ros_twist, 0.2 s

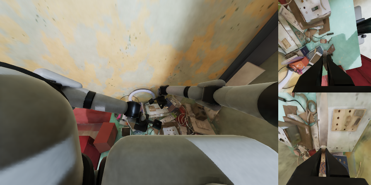R 491 -146 132, -26 -16 -95, 95 11 -28, 11. L 273 24 223, -5 -21 -98, -95 32 -2, 10. Base. Camera 66 61 762, 70 -1 -72, 0 -100 1

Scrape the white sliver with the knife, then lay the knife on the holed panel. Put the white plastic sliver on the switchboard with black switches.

right_twist: {linear: {x: 0.000, y: 0.009, z: -0.005}, angular: {x: -0.01, y: 0.01, z: 0.00}}
right_gripper: {position: 0.000}
left_twist: {linear: {x: -0.002, y: 0.000, z: -0.001}, angular: {x: 0.00, y: 0.00, z: 0.00}}
left_gripper: {position: 0.000}
cmd_vel: {linear: {x: 0.000, y: 0.000}, angular: {z: 0.00}}
